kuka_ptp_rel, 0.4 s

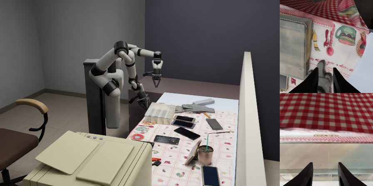R joints -138 21 -119 -137 9 20 -33, 279 -17 55, 36 -9 -93, 23 97 0, 30. L joints -80 77 -64 -115 -9 -65 -66, 354 165 169, -2 -21 -98, 8 97 -21, 17. Torso joints 520. Base. Camera 269 -1808 829, -2 94 -34, 100 2 0

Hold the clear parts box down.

R: PTP_REL {A1 0.65, A2 -1.65, A3 -0.24, A4 -0.61, A5 0.09, A6 3.22, A7 0.98}
R: GRIP(15.1)
L: GRIP(18.2)
